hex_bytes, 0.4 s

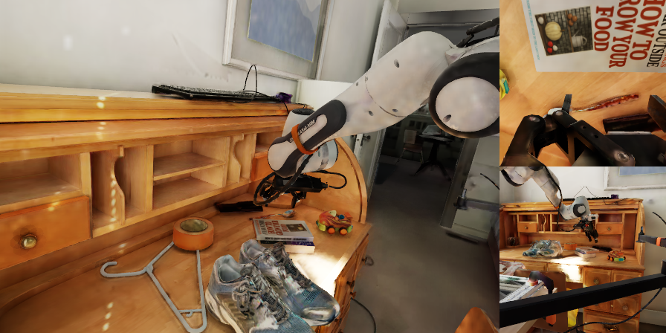R 136 360 888, -4 94 33, -99 0 -11, 83. Camera 456, 3 26 97, 99 -10 0

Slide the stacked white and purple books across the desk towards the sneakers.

7E980B9BB7F36A67E1017
